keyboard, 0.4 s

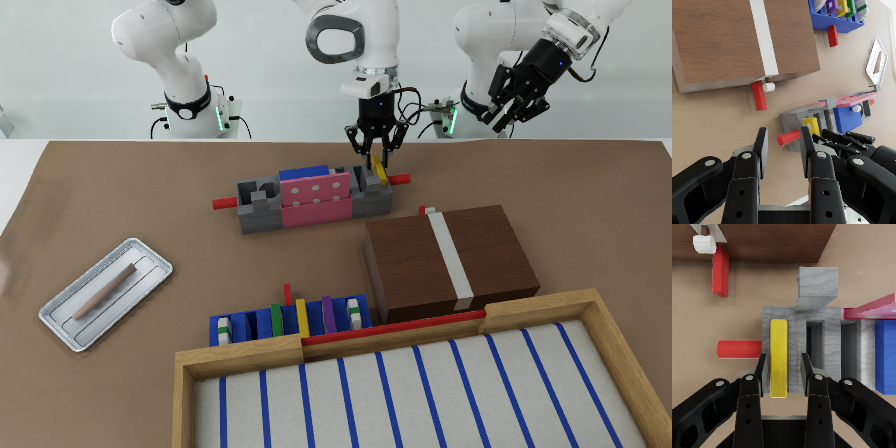R 92 751 742, 5 93 -36, -98 -2 -18, 36. L 308 605 708, -59 72 -37, -79 -60 8, 30. Camera 860, 0 80 60, 100 0 0

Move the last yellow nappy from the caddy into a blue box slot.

R> f1 x1
